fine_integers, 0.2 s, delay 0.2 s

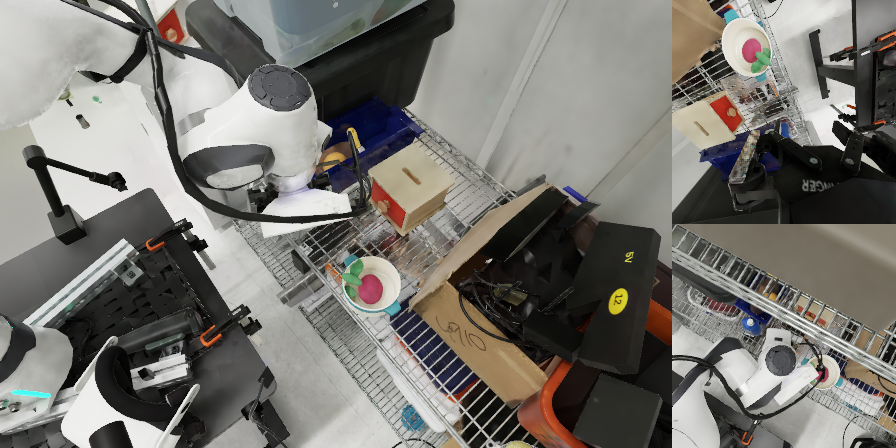R 534 -63 213, 3 15 -99, -95 32 2, 88. Camera 367 -444 855, 30 42 -86, 81 -58 0
53375,-6342,21262,-17631,24601,1521,8772

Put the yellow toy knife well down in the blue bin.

52075,-6342,21364,-17555,24444,1178,8840
